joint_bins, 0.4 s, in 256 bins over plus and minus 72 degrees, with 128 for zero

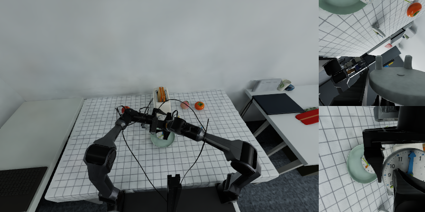R joints 55 95 -88 -24 55 -15, 309 18 238, 56 23 -80, 82 -24 51, 0. L joints -15 100 -76 -68 64 -44, 337 13 231, 5 -88 -47, 83 -23 52, 92. Camera -112 53 874, 67 -2 -74, -6 -100 -2

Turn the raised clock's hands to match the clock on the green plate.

125 124 134 129 125 127 0 128 128 128 128 128 128 199
